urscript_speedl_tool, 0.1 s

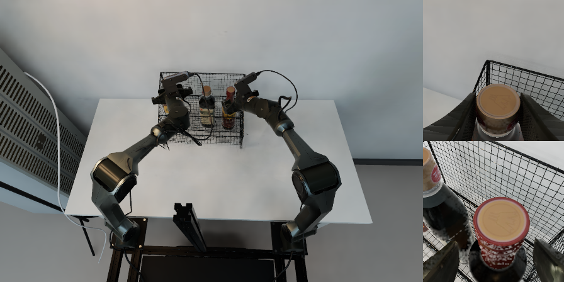R 59 741 595, -46 59 66, 81 -1 58, 64. L -175 693 620, -29 34 89, 95 -1 31, 35. Camera 982, -2 87 48, 100 2 0

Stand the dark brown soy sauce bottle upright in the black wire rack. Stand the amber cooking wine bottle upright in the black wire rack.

speedl(in_tool([-0.038, -0.010, -0.139, -0.07, 0.02, 0.03]), a=5) # right
rq_move(90) # right
speedl(in_tool([-0.038, 0.002, 0.012, 0.00, -0.10, -0.01]), a=5) # left
rq_move(207) # left
